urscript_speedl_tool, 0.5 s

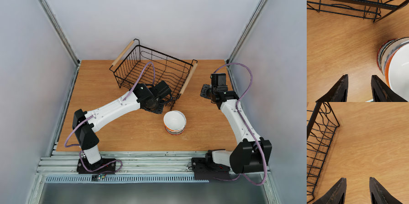R 297 764 518, 4 75 66, 97 13 -21, 28. L 14 756 407, 17 93 32, 94 -6 -33, 29. Camera 962, 0 86 50, 100 0 0

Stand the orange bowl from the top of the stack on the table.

speedl(in_tool([0.000, 0.000, 0.000, 0.00, 0.00, 0.00]), a=5) # right
rq_move(179) # right
speedl(in_tool([-0.011, 0.048, 0.000, -0.01, -0.13, 0.01]), a=5) # left
rq_move(179) # left
